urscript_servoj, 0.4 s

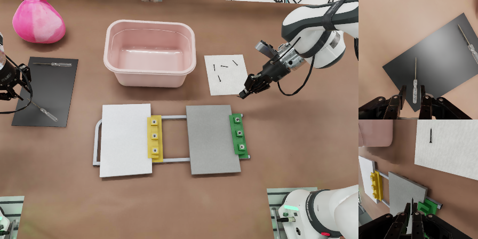R joints 18 11 -11 -136 47 121 -41, 406 -342 109, -29 56 -78, 12 -78 -61, 5. L joints -32 -6 16 -154 1 149 -70, 399 419 118, 0 0 -100, 80 -60 1, 27. Camera 10 -9 859, 37 -11 -92, -4 -99 10
servoj([0.3083, 0.1932, -0.1845, -2.3758, 0.8201, 2.1204, -0.7071]) # right
rq_move(239) # right
servoj([-0.5526, -0.1065, 0.2859, -2.6862, 0.0209, 2.6040, -1.2243]) # left
rq_move(174) # left

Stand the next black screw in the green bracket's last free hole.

servoj([0.3417, 0.1926, -0.2322, -2.4366, 0.7060, 1.8410, 0.1426]) # right
rq_move(255) # right
rq_move(172) # left
